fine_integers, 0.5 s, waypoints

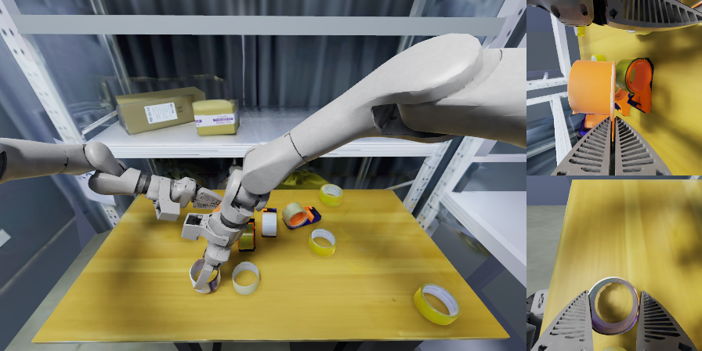R 398 206 64, 0 42 -91, 100 0 0, 84. L 588 163 150, 24 -83 -51, 2 53 -85, 4. Base. Camera 51 28 649, 82 0 -58, 1 -100 0
39792,20597,6395,-19842,-19801,-4394,8417,58750,16330,15049,-1488,25437,-14166,386,0,0,0

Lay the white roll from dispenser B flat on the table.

39662,20598,4822,-19867,-19740,-4353,6478,58775,16325,15067,-1504,25415,-14171,0,-1,-2,-4
